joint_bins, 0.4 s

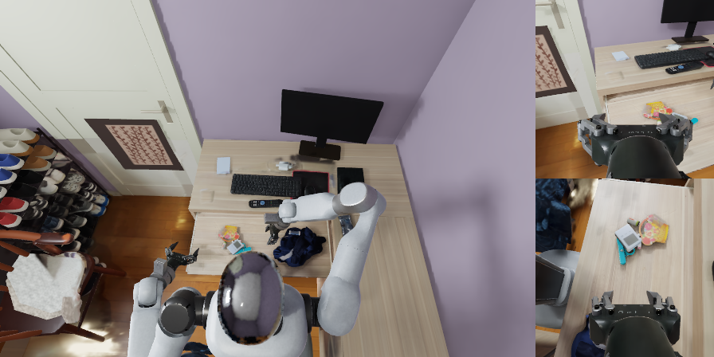R joints 39 72 -111 101 72 -18 -20, 382 -6 98, -5 35 -93, 99 13 0, 66. L joints 128 -72 -75 -137 -28 31 30, 305 346 202, 80 -20 -57, -25 -97 -2, 102. Camera -100 -45 1422, 53 3 -85, 2 -100 -2

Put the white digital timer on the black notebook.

110 154 150 98 96 132 93 164 128 128 128 128 128 128 128 255
